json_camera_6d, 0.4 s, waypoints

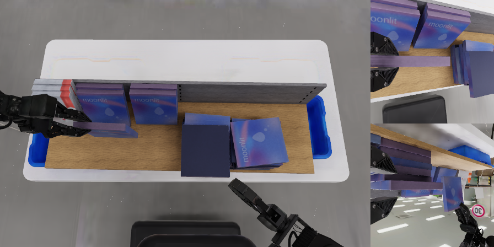R 143 177 788, -74 -64 20, 0 -30 -96, 38. L -273 6 740, 53 19 83, -6 98 -18, 18. Camera 1002, 0 -30 -95
{"right": {"position": [0.143, 0.177, 0.788], "rotation": [-0.671, 0.708, -0.218, -0.002, -0.296, -0.955], "gripper": 0.038}, "left": {"position": [-0.273, 0.006, 0.740], "rotation": [0.844, -0.050, -0.534, -0.058, 0.981, -0.183], "gripper": 0.018}}

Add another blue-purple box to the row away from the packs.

{"right": {"position": [0.143, 0.176, 0.788], "rotation": [-0.672, 0.707, -0.219, -0.001, -0.297, -0.955], "gripper": 0.038}, "left": {"position": [-0.294, -0.005, 0.766], "rotation": [0.861, -0.148, -0.487, -0.033, 0.939, -0.343], "gripper": 0.000}}
